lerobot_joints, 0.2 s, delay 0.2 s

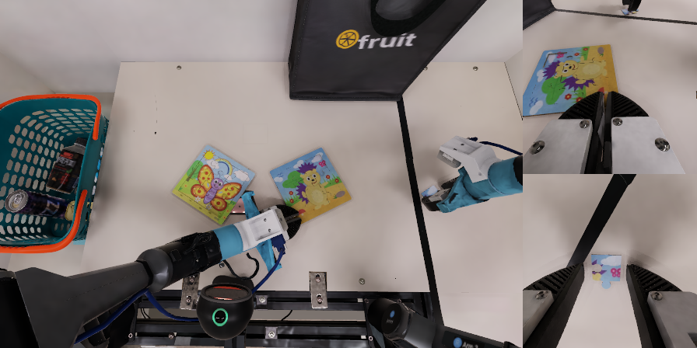R joints -34 98 -60 4 57 -67, 260 -432 23, 2 6 -100, 55 -84 -4, 52. L joints -58 107 -32 17 -40 -6, 201 -95 21, 32 -80 -50, -93 -36 -2, 4. Camera 143 -26 585, 28 1 -96, 1 -100 -1
{"right_j1.pos": -33.6, "right_j2.pos": 98.4, "right_j3.pos": -59.8, "right_j4.pos": 4.2, "right_j5.pos": 56.6, "right_j6.pos": -66.8, "right_grip.pos": 55, "left_j1.pos": -57.9, "left_j2.pos": 107.1, "left_j3.pos": -32.0, "left_j4.pos": 17.2, "left_j5.pos": -40.3, "left_j6.pos": -6.0, "left_grip.pos": 4}

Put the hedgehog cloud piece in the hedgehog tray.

{"right_j1.pos": -33.8, "right_j2.pos": 99.3, "right_j3.pos": -58.2, "right_j4.pos": 4.2, "right_j5.pos": 54.0, "right_j6.pos": -67.2, "right_grip.pos": 56, "left_j1.pos": -57.9, "left_j2.pos": 108.7, "left_j3.pos": -31.2, "left_j4.pos": 17.3, "left_j5.pos": -37.3, "left_j6.pos": -6.2, "left_grip.pos": 4}
